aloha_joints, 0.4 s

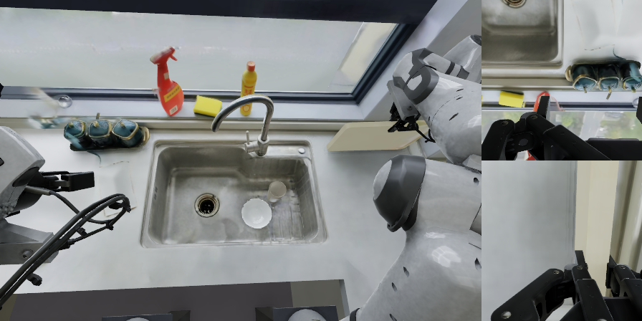R joints -13 37 -21 -81 15 115 49, 626 -599 183, 1 2 -100, 100 4 1, 22. L joints 4 -62 7 -159 2 126 7, 351 306 397, 48 -1 -88, 1 100 0, 89. Camera 151 1 867, 45 -8 -89, -4 -100 7
[0.065, -1.084, 0.126, -2.783, 0.042, 2.195, 0.122, 1.00, -0.231, 0.646, -0.374, -1.418, 0.271, 2.015, 0.851, 0.24]

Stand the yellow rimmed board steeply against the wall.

[0.065, -1.084, 0.126, -2.783, 0.042, 2.195, 0.122, 1.00, -0.250, 0.661, -0.371, -1.389, 0.304, 2.074, 0.872, 0.00]
